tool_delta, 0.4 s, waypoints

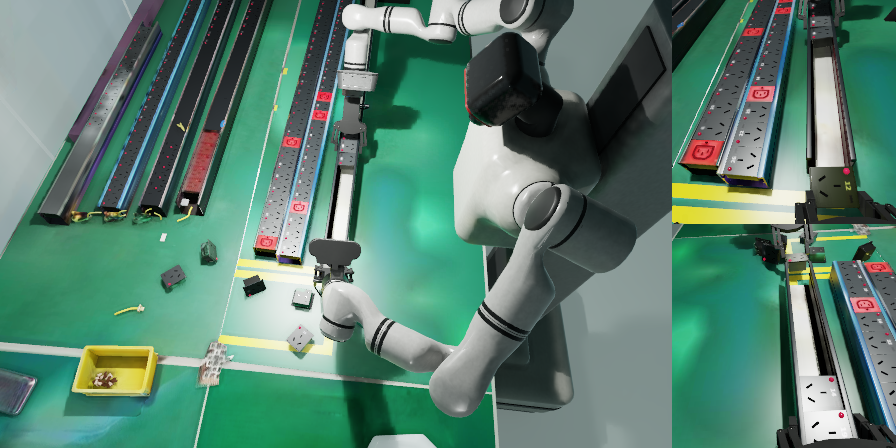R 32 944 809, -7 82 -57, -99 0 13, 61. L -10 953 443, -4 78 62, 99 9 -5, 48. Camera 1014, 0 86 51, 100 0 0

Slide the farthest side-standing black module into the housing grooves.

R500500500500500500460 L508501505500500500456
